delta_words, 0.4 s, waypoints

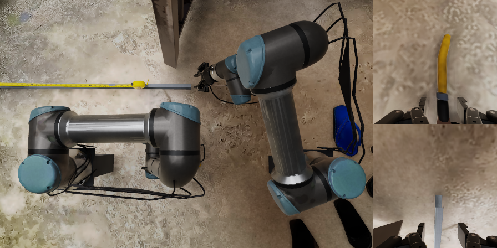R 31 1222 328, -49 87 0, 0 1 -100, 53. L -9 1334 2, 17 97 -20, -78 0 -63, 48. Camera 1352, -1 100 10, 100 1 0

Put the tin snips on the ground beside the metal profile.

R right 0 open 1 L right 0 tipaway 0 close 48
